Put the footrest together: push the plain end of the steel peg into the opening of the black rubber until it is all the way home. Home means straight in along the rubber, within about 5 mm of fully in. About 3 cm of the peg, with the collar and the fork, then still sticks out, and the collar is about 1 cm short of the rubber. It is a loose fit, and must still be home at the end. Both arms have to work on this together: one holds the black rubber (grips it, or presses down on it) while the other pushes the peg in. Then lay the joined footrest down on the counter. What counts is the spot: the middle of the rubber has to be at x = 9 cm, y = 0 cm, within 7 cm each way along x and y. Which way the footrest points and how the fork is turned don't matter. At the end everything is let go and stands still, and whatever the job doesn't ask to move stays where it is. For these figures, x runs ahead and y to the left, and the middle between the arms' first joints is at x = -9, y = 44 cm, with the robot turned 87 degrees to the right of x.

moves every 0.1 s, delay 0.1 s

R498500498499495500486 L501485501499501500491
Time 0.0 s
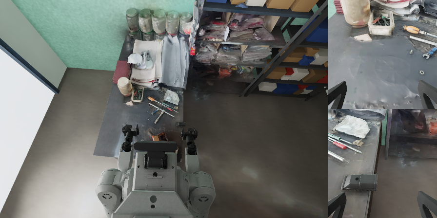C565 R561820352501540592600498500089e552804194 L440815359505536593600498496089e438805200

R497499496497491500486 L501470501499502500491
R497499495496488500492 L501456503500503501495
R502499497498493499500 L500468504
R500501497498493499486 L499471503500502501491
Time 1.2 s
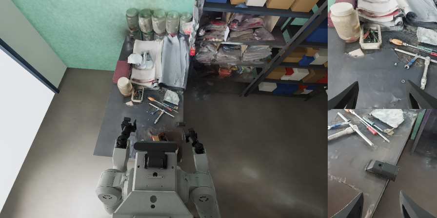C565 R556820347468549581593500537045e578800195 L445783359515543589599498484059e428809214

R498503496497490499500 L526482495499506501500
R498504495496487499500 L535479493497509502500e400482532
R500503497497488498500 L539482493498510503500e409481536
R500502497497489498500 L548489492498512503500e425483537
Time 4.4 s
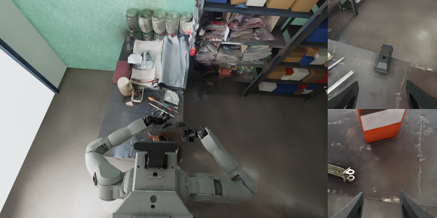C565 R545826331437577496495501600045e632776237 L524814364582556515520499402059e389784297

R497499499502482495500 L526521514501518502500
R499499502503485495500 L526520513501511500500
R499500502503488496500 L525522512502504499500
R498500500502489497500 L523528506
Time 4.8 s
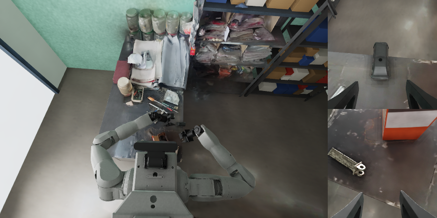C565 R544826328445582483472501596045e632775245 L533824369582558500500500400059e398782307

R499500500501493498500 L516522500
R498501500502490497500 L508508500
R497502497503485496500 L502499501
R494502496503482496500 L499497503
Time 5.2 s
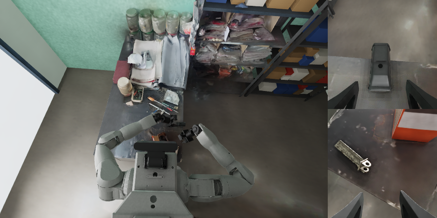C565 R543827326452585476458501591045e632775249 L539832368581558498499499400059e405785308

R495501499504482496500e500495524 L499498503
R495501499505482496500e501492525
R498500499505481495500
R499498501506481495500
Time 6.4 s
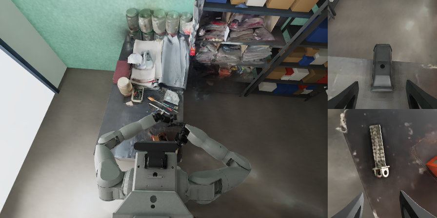C565 R539831319486594469409501541045e630773266 L538831369582557499499500400059e405785308

R499502499504491499500
R502499506505492499500
R499501503503495500500
R498501500e501495505
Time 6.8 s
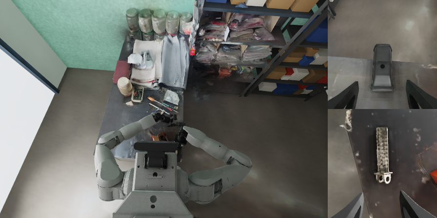C565 R539833318491595471405501531045e631770270 L538831369582557499499500400059e405785308

Re502495505
R500498502
R501497506
R500498503
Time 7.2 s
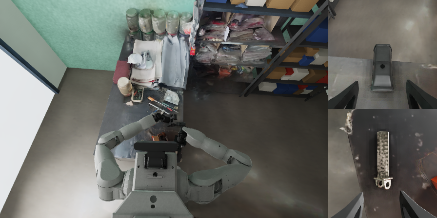C565 R538833316492595471404500529045e632769270 L538831369582557499499500400059e405785308

hold
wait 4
R498510493 L506509500
R497517487 L510517500500501500500
R497519484499499500500 L511519500
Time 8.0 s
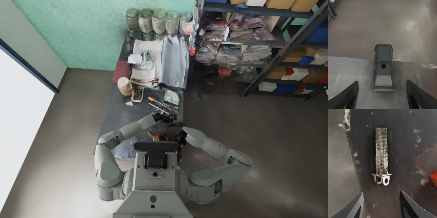C565 R538834317491596472404500530045e632769270 L538832370582557500499500400059e406785308

R497517483e500500499 L513516496
R497514489e501497503 L511513497
R500510494 L508512499
R502506500 L506511499
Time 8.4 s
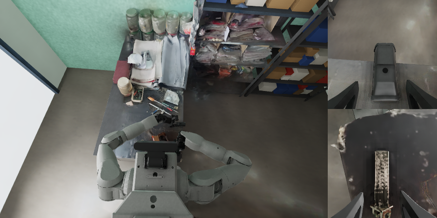C565 R536841309491595469404500528045e632770269 L542838370582557499499501400059e410787309

R501506498 L504509499
R500506496 L504508498
R500507495 L504508498
R500508493 L505509498
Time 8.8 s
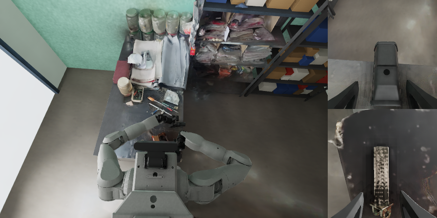C565 R536842310491595471404500529045e632770269 L544840370582557499499501400059e412787309

R500508494e501497503 L505508498
R500505497500500499460e501496504 L503505498499501500460
R501502500500499499460 L502503498499501500460
R501499506501500500469 L500502498499500500460
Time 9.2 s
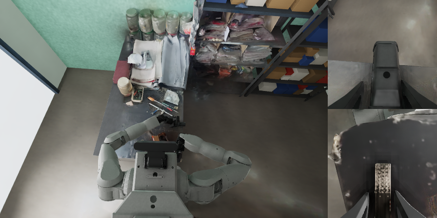C565 R535845306491595469404500528025e632770269 L545842370582557499498500400040e414788309

R501500503501500500483 L500502499500500501467
R501500501501500500483 L500501500500500500468
R501500501501500500483 L500502500500500500468
L500502499
hold
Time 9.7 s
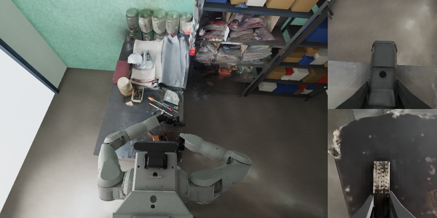C565 R535845307492595470404500528018e632769269 L545842369582557498498500400033e414788309

hold
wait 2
R500493500 L500494500
R500486500 L500487500
R495481511499503500490 L487481499500497501490
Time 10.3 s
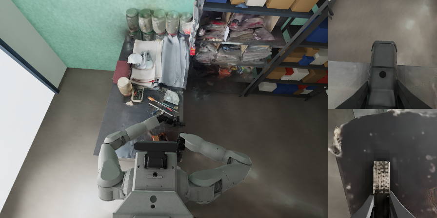C565 R535843307492595471404500528018e632769270 L545842369582557498498500400033e413788309

R491480522498505500490 L475475499500495500490
R488480531498506501490 L465476500500493499490
R486487533498508502490 L460485499500492499490
R487494535498509502490e488500525 L460494491499492500490
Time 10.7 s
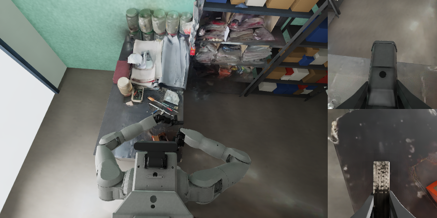C565 R533836316489595469406500535018e630769274 L538834370582557505506501400033e405787306

R487497535497509501490e487499527 L462497486499493500490
R486495539498509501490 L462498486499492500490e469503468
R485495540498509502490 L462497489499492499490e471502467
R485497537497509502490 L462498489499492499490
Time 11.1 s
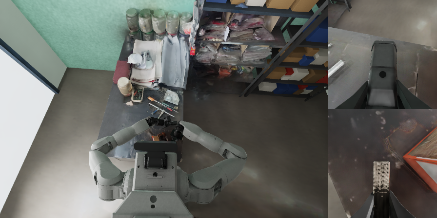C565 R529835330484593468412500547018e626769283 L523833367580558514517500402033e392786296

R486498535497509501490 L461501487499492500490
R485498536497509502490e483499524 L461500487499492500490
R484497536497509502490e484497525 L461499490500492499490
R486496540498510502490 L461499491500491499490
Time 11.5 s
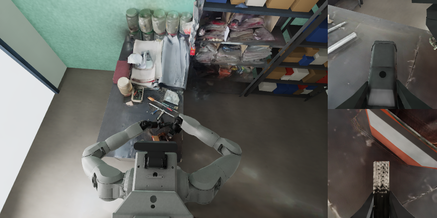C565 R525835343478592467418501557018e619771291 L508833364578558524529500404033e381785286

R485496538498510502490 L462499490500491499490
R484497536498509502490 L463499488499492500490
R483497535498509502490 L462498489499495500490
R482497535498509503490e480497522 L463497492500497499490e478487475
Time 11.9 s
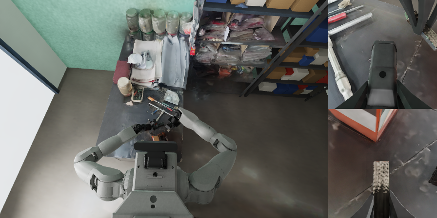C565 R522834358472591468426502568018e613771298 L494834362574558533540500409033e371781276

R483496532498508503490e482495521 L466497494500497499490e481488477
R489496524499506501490 L476498494
R486497516499504501490 L491501491
R484498510499503501490 L499497496
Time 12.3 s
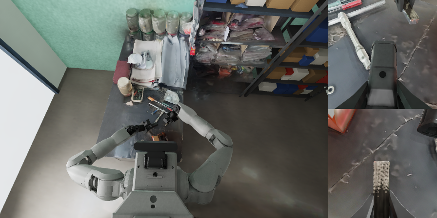C565 R517834369467589470434501575018e607771305 L480834361572559536545500411033e364776270

R483498508499502501490 L504494498
R485497507499502502490 L504494499
R488497507e494495509 L502496501
R491498506499502501490e496493509 L500498501
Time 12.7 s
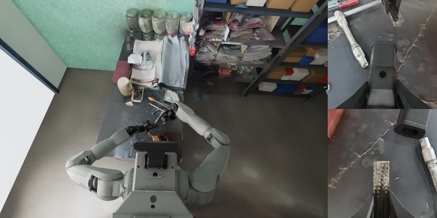C565 R512834372465589470436501576018e603772307 L481834360573558535544500410033e363776269

R493497506
R492497506500502501490
R490498505
R492499502
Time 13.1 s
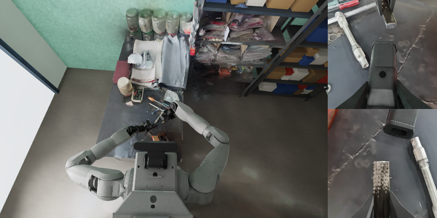C565 R510833374464589470437501578018e602770310 L481834360573558535544500410033e363776269

R495498502
R497498501
R498499500
R498499500
R498499500
R498499500
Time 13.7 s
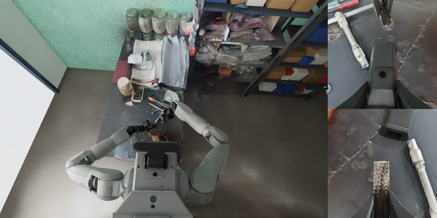C565 R509833375464588470437501578018e601771310 L481834360573558535544499410033e363776269

hold
hold
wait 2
R490503494499502501490
R482505490498504502490
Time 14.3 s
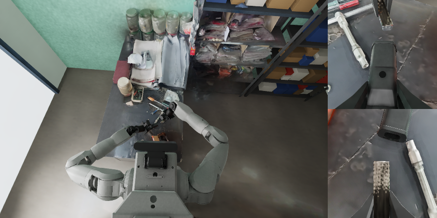C565 R508833375463588471438501579018e600771310 L481834360573558535544499410033e363776269

R480505488498503502490
R484504487
R488502491
R492502496
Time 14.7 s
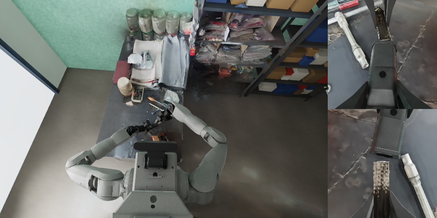C565 R502834372461587470441501581018e598773310 L481834360573558535544499410033e363776269

R493501501
R495501502500501500490
R495501503500504500490
R497499498501508498490
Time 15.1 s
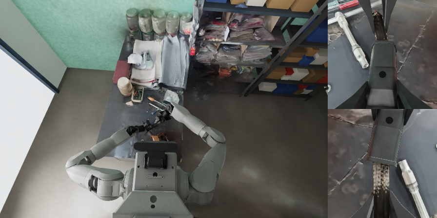C565 R500835372460587470442501581018e597773310 L481834360573558536544500410033e363776269

R498498495502510498490
R498497494502509498490 L502500498
R498499493501508498490 L502500498
R498499493502507498490 L501501499
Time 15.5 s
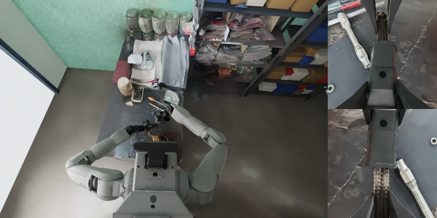C565 R499834371460589477453502588018e599774308 L480833361573558536544500410033e363776269

R497499493502505499490
R498499496
hold
hold
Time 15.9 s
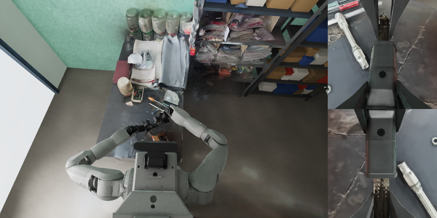C565 R498834369460589480458502591018e600775307 L481833360574558535544499410033e363776269

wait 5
R494499497500500500504
R489499494
R487499494
R487499494
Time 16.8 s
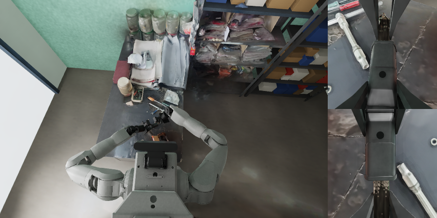C565 R497833369460590481459502591018e599775307 L481833360573558536544500410033e363776269

R492500495500500501537
R496501497500500500537
R499502498499500500526
R501502498499500500506 L501498501
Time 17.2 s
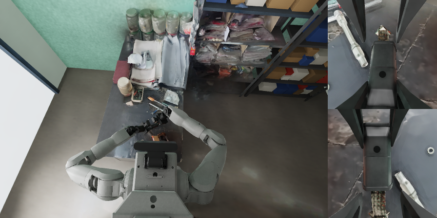C565 R494833368460590481459500591050e598776307 L481834360573559535544499410033e363776269

R500502498 L501497501
R501502499 L500497501
R501502499 L500498501
R512510504
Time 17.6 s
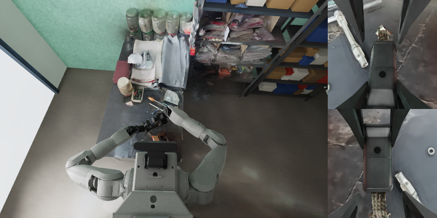C565 R494833368459589481459501591053e598776307 L481834360573558535544499410033e363776269

R524518509
R526519510
R518511507500501499494
R505502503500500500494
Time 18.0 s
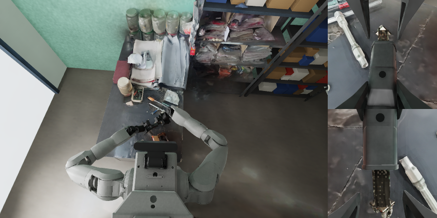C565 R501838370460590480459502591052e600776305 L481834360573558535544499410033e363776269

R498498500500500500489
R498498500500500500489
R498499501500500500489
R499499500501500500489
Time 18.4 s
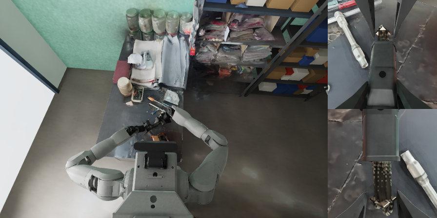C565 R502839370460590480459502591036e601776305 L481834360573558535544499410033e363776269

R499499500500500500489
R500499499500499500489
R499499500500500500494
R500500500500500500494
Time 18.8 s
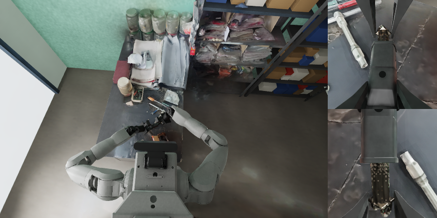C565 R501839370460590481459501591030e601776305 L481834360574558535544499410033e363776269

R499493499500500500494
R498485499500500500505
R488485495
R479488491 L499502500
